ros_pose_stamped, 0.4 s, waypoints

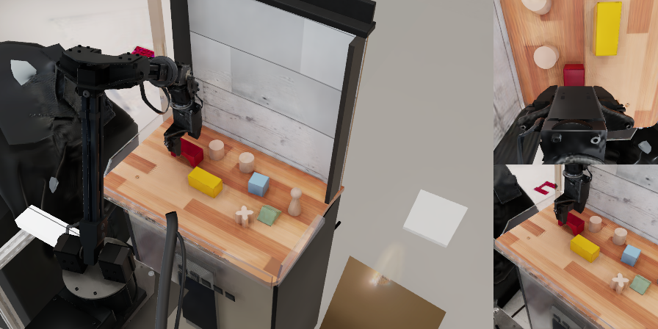R 331 91 49, -1 1 -100, -100 7 1, 49. Camera -285 -423 843, 58 35 -74, 52 -85 0
pose: {position: {x: 0.3310, y: 0.0910, z: 0.0488}, orientation: {x: -0.683, y: 0.730, z: 0.006, w: 0.001}}
gripper: {position: 0.0494}

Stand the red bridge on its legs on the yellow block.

pose: {position: {x: 0.3327, y: 0.0899, z: 0.0197}, orientation: {x: -0.680, y: 0.733, z: 0.004, w: -0.002}}
gripper: {position: 0.0499}
